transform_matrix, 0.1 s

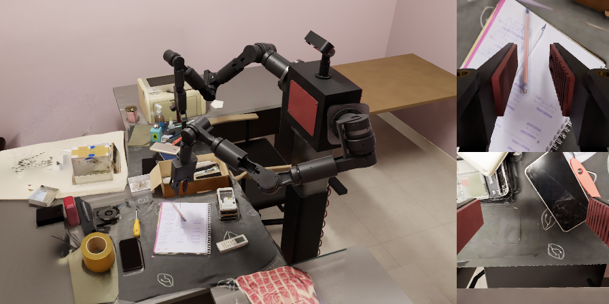R 441 -442 146, 1 -3 -100, 0 -100 3, 86. L 577 36 137, 5 -33 -94, -97 -23 3, 28. Camera 869 1408 1282, -29 -77 -56, -94 35 0
right matrix: 1.000 0.000 0.009 0.441 0.000 -1.000 -0.026 -0.442 0.009 0.026 -1.000 0.146; gripper: 0.086
left matrix: 0.223 -0.973 0.053 0.577 -0.915 -0.227 -0.333 0.036 0.336 0.026 -0.941 0.137; gripper: 0.028

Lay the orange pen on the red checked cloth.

right matrix: 1.000 0.000 0.008 0.441 0.000 -1.000 -0.026 -0.442 0.008 0.026 -1.000 0.146
left matrix: 0.181 -0.981 0.068 0.587 -0.922 -0.193 -0.335 0.027 0.341 -0.002 -0.940 0.131; gripper: 0.030
